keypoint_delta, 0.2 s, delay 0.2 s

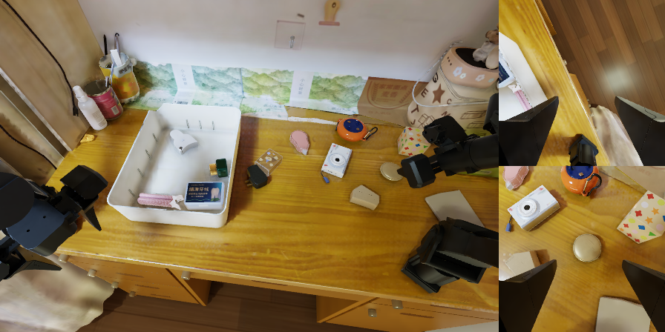R 389 485 356, -19 87 45, 92 0 38, 82. L -275 403 142, 22 97 -14, -53 0 -85, 70. Camera 566, 0 81 59, 100 0 0

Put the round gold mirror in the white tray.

R487541518500498510514500497 L500500500498500496502500504
